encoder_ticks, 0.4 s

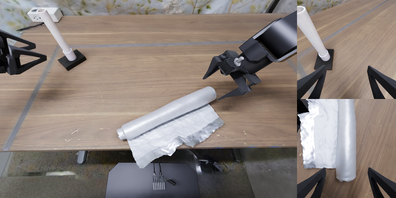R joints -69 53 75 -104 -57 66 45, 449 -165 94, -8 47 -88, 89 44 16, 73. L joints 4 -70 -2 101 75 -31 -39, 522 350 157, 62 -59 -53, -68 -73 1, 72. Torso joints 68. Base. Camera 219 25 412, 51 1 -86, 1 -100 0
1266,2656,2899,863,1398,2801,2554,73,2099,1253,2022,3202,2905,1692,1600,72,68,0,0,2048

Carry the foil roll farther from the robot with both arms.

1266,2656,2899,863,1398,2801,2554,73,2105,1256,1986,3328,2905,1785,1506,73,68,0,0,2048
